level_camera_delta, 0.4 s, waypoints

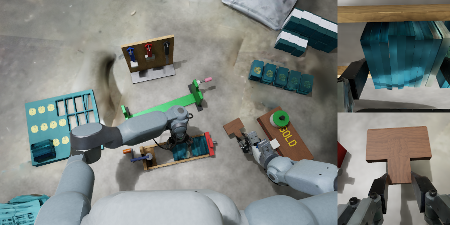R 334 1247 181, -29 79 55, 88 0 47, 30. L 55 1293 123, 8 94 -33, 98 0 22, 80. Camera 1329, 0 97 23, 100 0 0

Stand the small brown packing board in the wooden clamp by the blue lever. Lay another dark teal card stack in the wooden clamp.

R500500500500500500470 L500500500500500500465
